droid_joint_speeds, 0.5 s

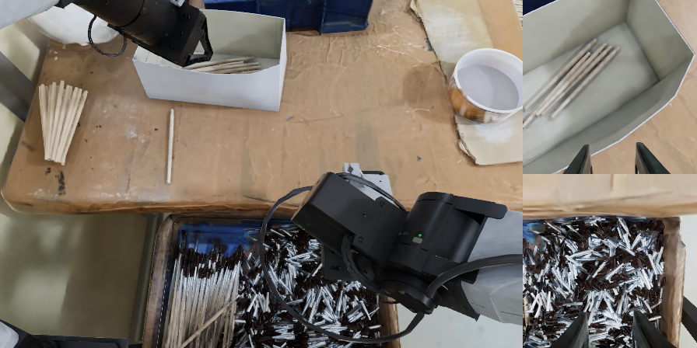R joints 58 87 46 -40 11 55, 170 -97 35, 24 4 -97, 4 -100 -3, 29. L joints -19 107 91 -48 12 9, 419 125 149, 34 -34 -88, -54 -83 12, 29. Camera 59 10 553, 39 4 -92, 4 -100 -2

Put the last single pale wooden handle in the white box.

[-0.41, -0.29, 0.04, -0.22, -0.05, -0.47, 0.69, -0.09, -0.27, -0.50, 0.19, -0.30, -0.46, 0.70]
